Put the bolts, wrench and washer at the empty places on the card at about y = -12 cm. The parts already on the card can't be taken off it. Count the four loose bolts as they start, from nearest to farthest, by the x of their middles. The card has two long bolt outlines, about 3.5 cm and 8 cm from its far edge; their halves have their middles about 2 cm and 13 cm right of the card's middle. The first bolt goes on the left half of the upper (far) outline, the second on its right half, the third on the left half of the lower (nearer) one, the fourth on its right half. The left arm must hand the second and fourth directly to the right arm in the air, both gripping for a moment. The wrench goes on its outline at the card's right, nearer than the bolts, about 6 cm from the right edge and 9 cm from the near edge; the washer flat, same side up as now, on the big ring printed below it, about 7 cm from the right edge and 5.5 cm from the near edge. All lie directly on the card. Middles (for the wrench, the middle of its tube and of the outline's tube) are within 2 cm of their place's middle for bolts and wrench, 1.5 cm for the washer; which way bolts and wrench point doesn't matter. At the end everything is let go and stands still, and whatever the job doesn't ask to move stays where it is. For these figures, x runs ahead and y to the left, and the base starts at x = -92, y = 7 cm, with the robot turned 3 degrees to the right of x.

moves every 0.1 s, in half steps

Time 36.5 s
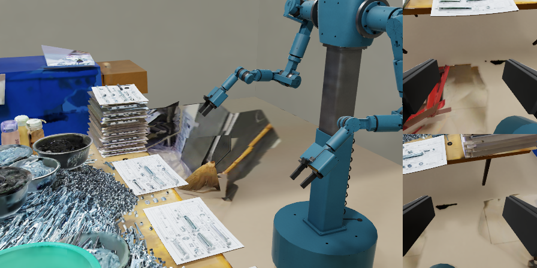C520 R501668809433572480477506597071e617629860 L595680623431569478471501596068e721628657 E500534

R555506478498520482493 L616504485500514489493
R568506465495526479492 L621506483500516487492
R576508462494528476495 L621504483500518487493
R578508461494528476493 L623504484500516489491
R578506463494530476494e510492455 L626506483500516489493
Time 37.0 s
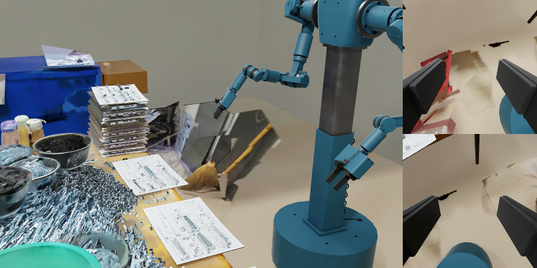C520 R518670802445583492502511599060e623629846 L624681619435575487484503599056e747614641 E500534

R578508461492530476493e501492464 L625506484500516487492e592396430
R575508466494528476495 L626506483499516487493
R576506462495528475493 L625506484500516487491
R576506462494528475494e501488464 L625506484500516487493
R576506462494528476493e496490477 L627506485500518487491
